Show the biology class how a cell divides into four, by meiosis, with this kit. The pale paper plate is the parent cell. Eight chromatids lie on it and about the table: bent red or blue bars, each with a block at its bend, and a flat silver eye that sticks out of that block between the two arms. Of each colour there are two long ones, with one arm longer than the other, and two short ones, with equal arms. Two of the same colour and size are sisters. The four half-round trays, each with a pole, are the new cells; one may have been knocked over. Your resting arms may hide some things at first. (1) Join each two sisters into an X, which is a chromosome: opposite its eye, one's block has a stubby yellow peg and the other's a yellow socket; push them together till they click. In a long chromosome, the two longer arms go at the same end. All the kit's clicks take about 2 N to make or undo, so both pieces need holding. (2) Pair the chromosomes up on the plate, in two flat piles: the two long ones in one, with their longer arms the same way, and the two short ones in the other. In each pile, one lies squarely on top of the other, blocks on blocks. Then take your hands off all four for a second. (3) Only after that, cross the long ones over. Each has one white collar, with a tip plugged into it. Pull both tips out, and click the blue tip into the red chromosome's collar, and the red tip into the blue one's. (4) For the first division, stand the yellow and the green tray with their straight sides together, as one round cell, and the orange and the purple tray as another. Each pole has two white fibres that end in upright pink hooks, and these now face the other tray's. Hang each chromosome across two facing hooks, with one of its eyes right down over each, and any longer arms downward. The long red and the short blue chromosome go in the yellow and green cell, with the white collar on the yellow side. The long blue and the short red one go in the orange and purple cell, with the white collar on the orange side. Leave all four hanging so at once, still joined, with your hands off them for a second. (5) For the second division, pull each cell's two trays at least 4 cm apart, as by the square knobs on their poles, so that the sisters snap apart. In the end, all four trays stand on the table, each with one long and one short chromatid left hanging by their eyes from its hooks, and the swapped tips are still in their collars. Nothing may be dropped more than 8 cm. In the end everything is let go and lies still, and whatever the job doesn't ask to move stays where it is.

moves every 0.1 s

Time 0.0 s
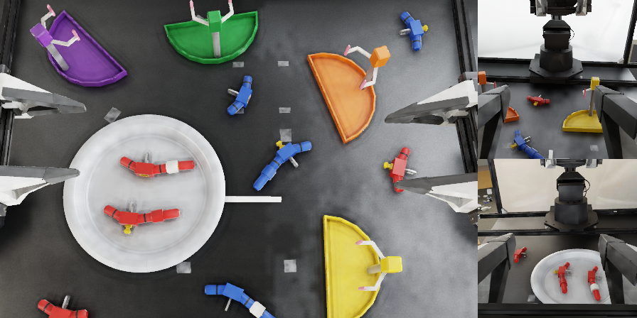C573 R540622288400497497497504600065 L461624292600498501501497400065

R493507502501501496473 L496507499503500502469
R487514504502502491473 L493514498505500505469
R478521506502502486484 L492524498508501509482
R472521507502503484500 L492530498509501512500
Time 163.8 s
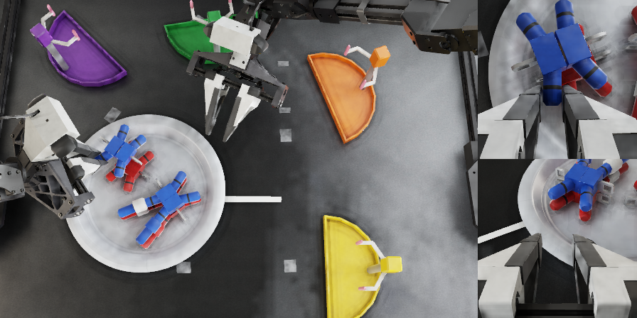C573 R491685313463537415409504542023 L448691306553578534557497418014

L494508502502500503490
L493507502501500503490
L493507502501500504490
L494507502501500503490
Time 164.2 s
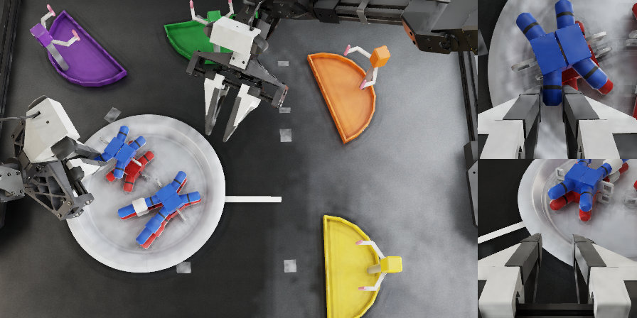C573 R491685313463537415409504542023 L447692306552578534557498418014

L495505502
L497503501
hold
hold
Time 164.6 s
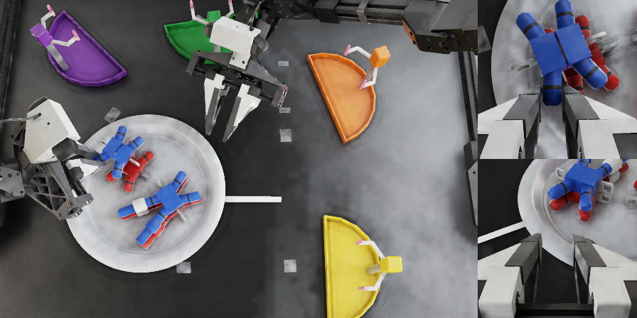C573 R491685313463537415409504542023 L446693307551579534557499418014

hold
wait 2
L503501496
L507502492
L507500493
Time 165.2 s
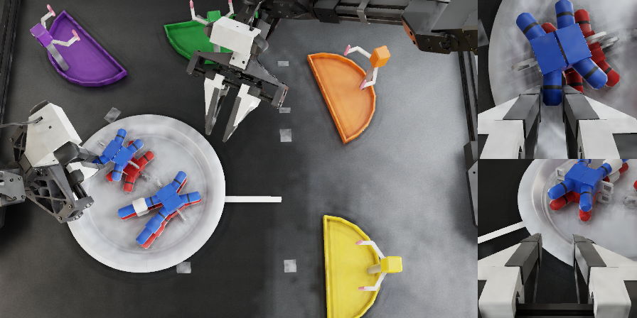C573 R491685313463537415409504542023 L446694305550579534557500418014

L510498493
L511497493499500499490
L512498491
L510497494
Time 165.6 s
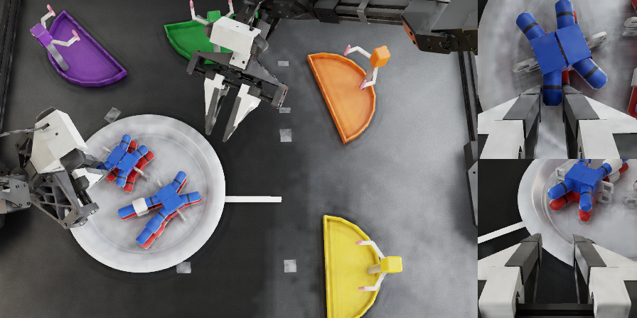C573 R491685313463537415409504542023 L448694303550580534557500418014

L507498497
L505499500
L504501500
L504502500
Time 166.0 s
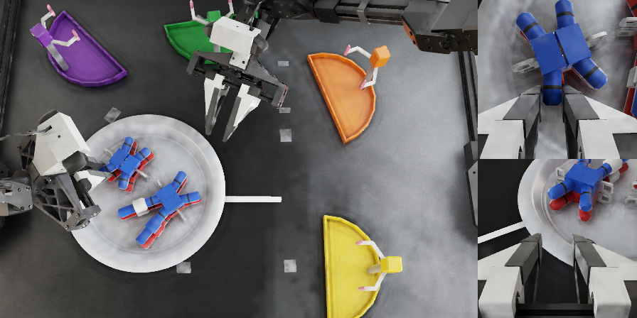C573 R491685313463537415409504542023 L448695303550580534557499418014

L503503501
L502503501
L502501500
hold
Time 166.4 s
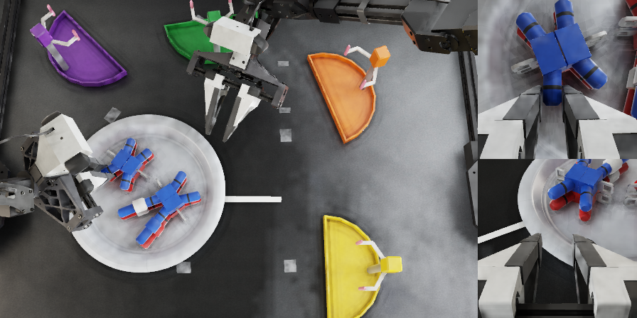C573 R491685313463537415409504542023 L449696303550580534556499417014

hold
L502499501
hold
hold
hold
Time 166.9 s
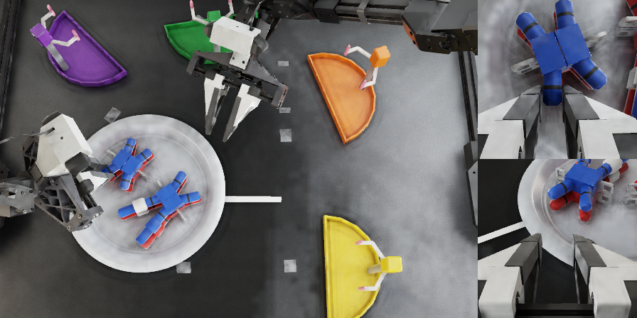C573 R491685313463537415409504542022 L449696303550580534556499417014

hold
hold
R502498504501501499514 L501500500
R503496508501502499514
R495497500503507497508 L501501500500500500514
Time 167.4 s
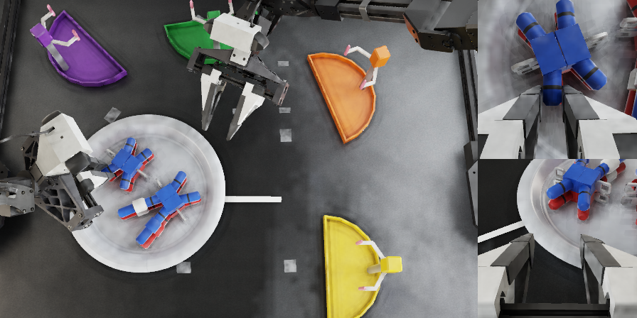C573 R491684315461539416410504544035 L449696303550580534557499418015

R487501490505512495500 L501500500500500500511
R481503479506515494500 L500500500500500500508
R479505472506515493500
R478505470506515493500 L498492498
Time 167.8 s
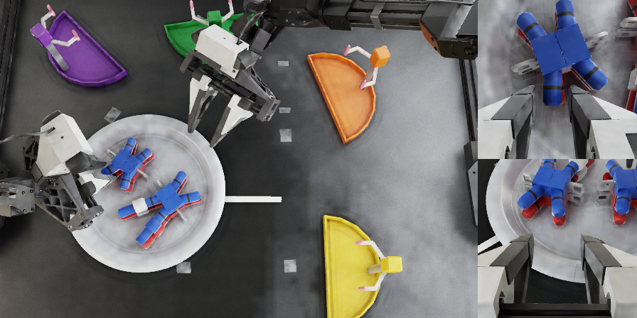C573 R484684311449548429420505560035 L449696303550580534557499418024

R480506472506516493500 L496484497
R480506473506516493500 L496473495500501498500
R480506473507516493500 L495467493499502497500
R480506473507515493500 L502468483500506496500
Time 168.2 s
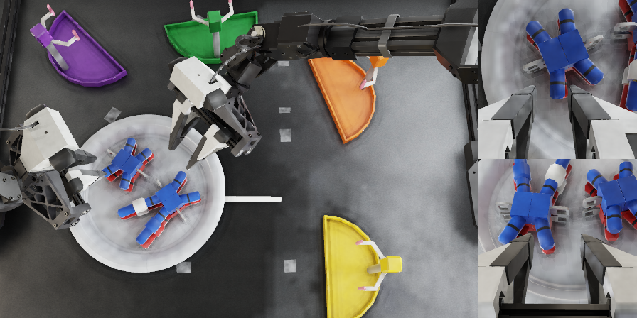C573 R476685303440558445435505576035 L447687302552578534555500416024

R481506474507515493500 L510471473501509494500
R489507481505510495500 L510481476501508496500
R490507483505509496500 L512492475502508496500
R490506485505509495500 L514499475502508496500
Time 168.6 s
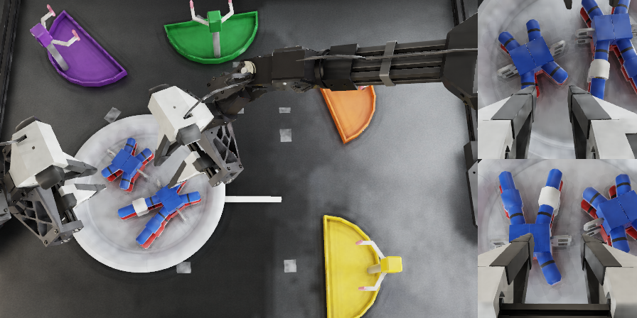C573 R471686298437565458448504585035 L450682295559575531548498412024

R490506484505509495500 L514502472502509496500
R493504485504504498500 L510500481502507498500
R492502487504504498500 L508504486502506498500
R490500489504505498500 L507508490502505498500
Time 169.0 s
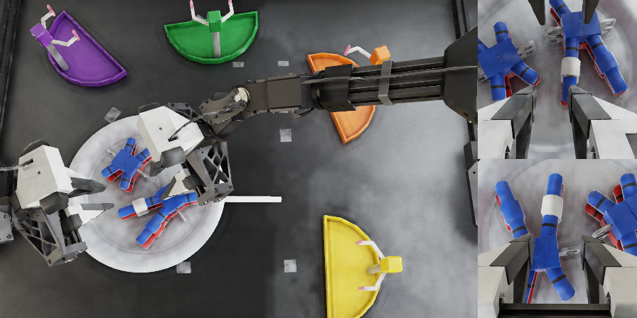C573 R469687294437569466456504590035 L453683289563573528543498410024

R490500490504505499500 L506510489502506498500
R491500487504503499500 L503510490502506499500
R493500489503502499500 L500508494501505500500
R494501492503502499500 L498508496501504500500
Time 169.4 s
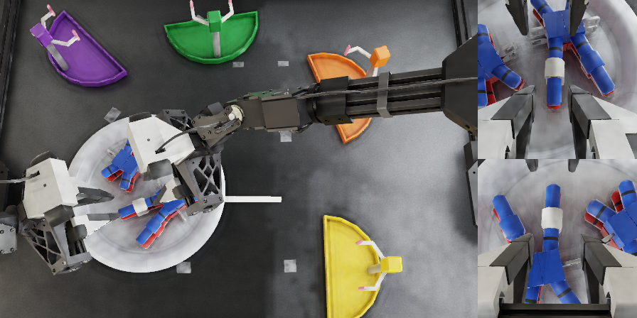C573 R466687292436572471461502592035 L455686286565571526539497408024

R494502492503502499500 L498509497502504500500
R493502492504502499500 L498511498502504500500
R492503490504502499500 L498511498502504500500
R494504490503501500500 L497509499502503501500
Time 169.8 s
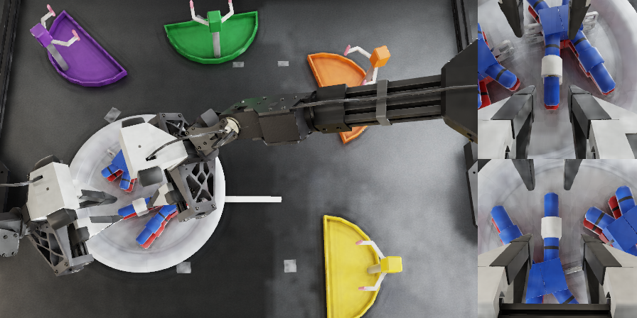C573 R465686291436573476465500594035 L456688286567570525537498407024

R496505493 L496505499502503501500
R498507495 L496503499
R499506497 L496503499
R499507496 L496503499
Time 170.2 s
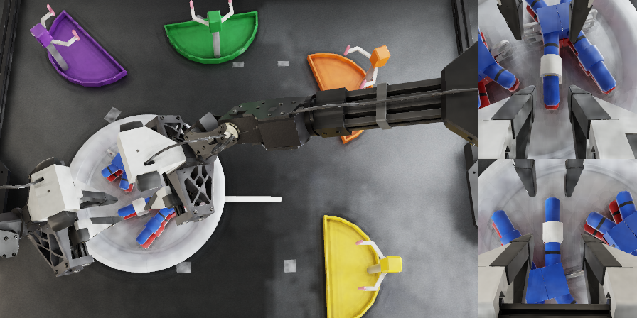C573 R464686290435573477465499594035 L456689286567570524536499407024

R500508496 L496503500
R500505497 L497502500
R499502499 L498501500
hold
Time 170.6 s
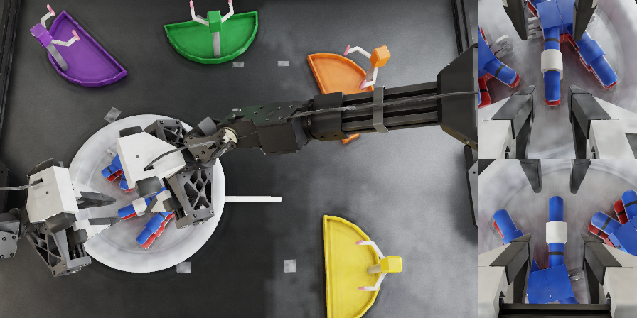C573 R464687289436573477465499594035 L455689286567570524535499406024

hold
hold
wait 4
R499504499500500499491 L503506501499499499500
R498507499500500499491 L506513502500498499500
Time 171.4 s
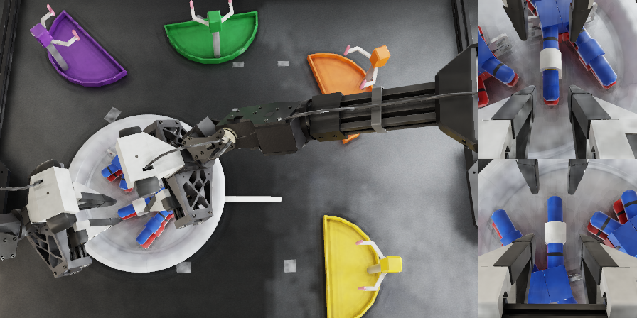C573 R464688289436573477465499594030 L455691286567570524536498407024

R499506498500499500494 L508516504500498499500
R499503498 L509517505501498499500
L508509503
L507504502
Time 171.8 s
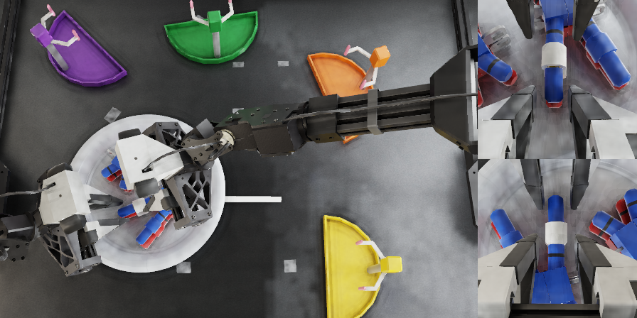C573 R463689289436573477465499594027 L456696287566570526537500407024

L507502501
R499502499 L506501501
R498504499 L506498501
R498507499 L505498501499498499495
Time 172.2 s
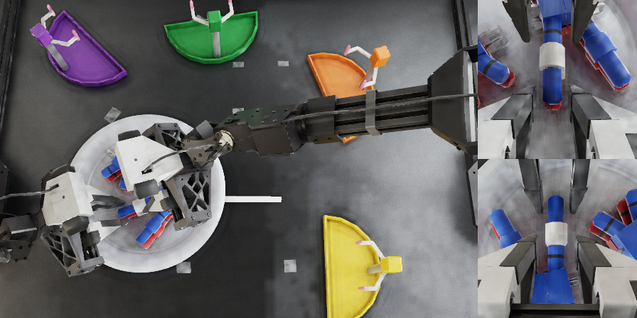C573 R463690289436573477465499593027 L457697287566570526537500407023

R497507498 L504497501499499499495
R498505499 L504498501
R497504500 L504497501
R497506499 L504497500
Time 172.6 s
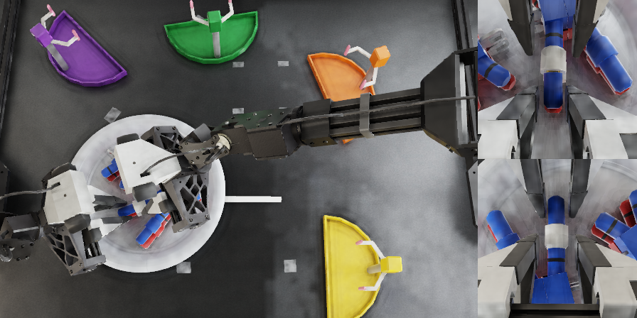C573 R462692289436573477464499593027 L457697287566570526537499407020

R498506499 L502498500
R499505499 L501498500
R499505499
R499503499
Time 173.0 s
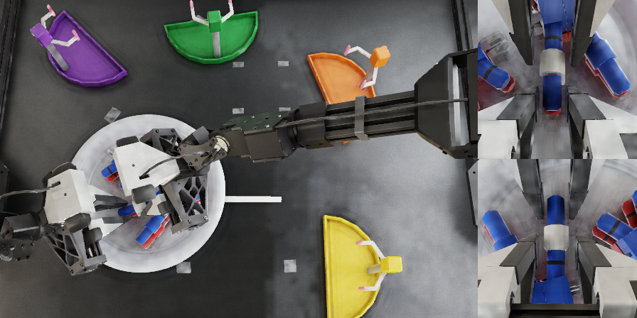C573 R462694288436573477465499593027 L458697287566570526538499407020

hold
hold
hold
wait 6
R500500499500500500473 L500500499500500500481
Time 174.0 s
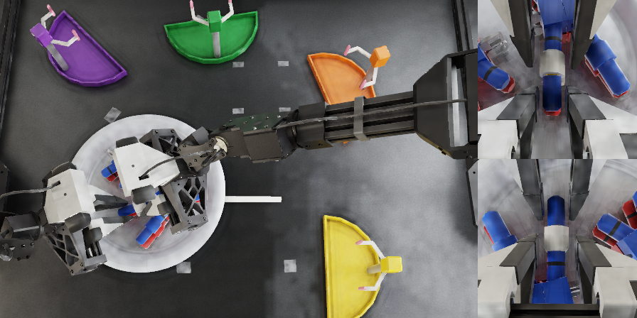C573 R461694288436573477464499593023 L458697287567570526538499407017

R500500500500500500473 L500500499500500500481
R500500499500500500482 L500501500500500500488
R500500501500501500482 L500500500500500500488
R500501500500500499482 L501500499500500500488
hold
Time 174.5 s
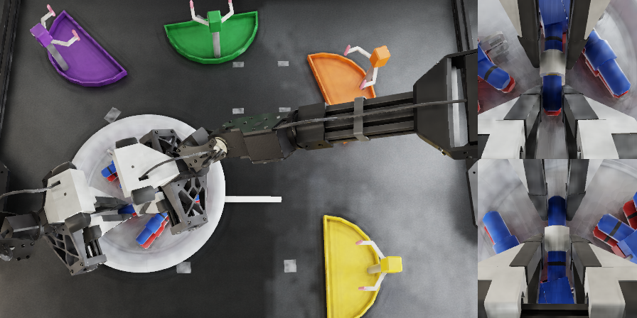C573 R461694288436573477464498593018 L458697287566570526538499407013

hold
hold
hold
hold
